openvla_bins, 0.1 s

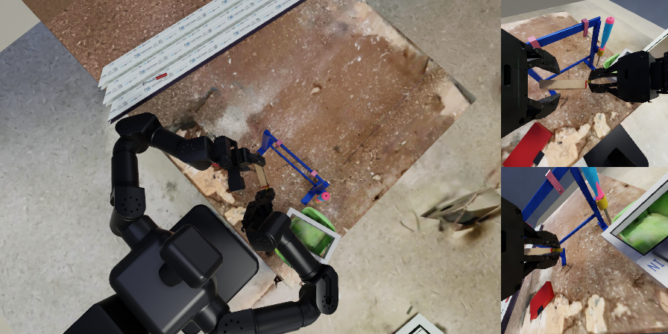R 68 92 1319, 23 -44 87, -89 26 37, 9. L 20 -1 1291, 44 21 88, -89 26 38, 54. Camera 1492, 0 -18 -98

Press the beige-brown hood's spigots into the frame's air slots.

128 128 128 128 128 128 0 131 130 135 128 128 128 135
